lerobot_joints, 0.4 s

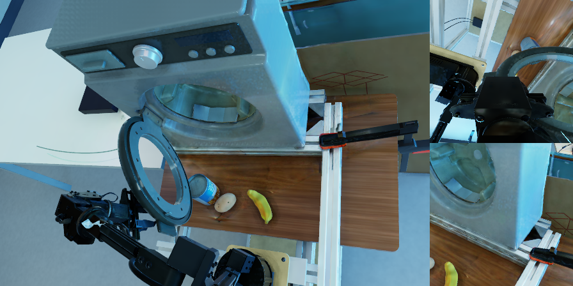R joints 73 -17 25 -10 95 -38, 74 167 250, 12 -26 -96, 93 37 1, 23. Camera 7 -250 812, 33 45 -83, 18 -90 -41
{"j1.pos": 73.3, "j2.pos": -17.1, "j3.pos": 24.8, "j4.pos": -9.7, "j5.pos": 95.3, "j6.pos": -38.2, "grip.pos": 45}

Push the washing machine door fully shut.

{"j1.pos": 62.6, "j2.pos": -27.5, "j3.pos": 33.7, "j4.pos": -15.6, "j5.pos": 91.6, "j6.pos": -59.6, "grip.pos": 48}
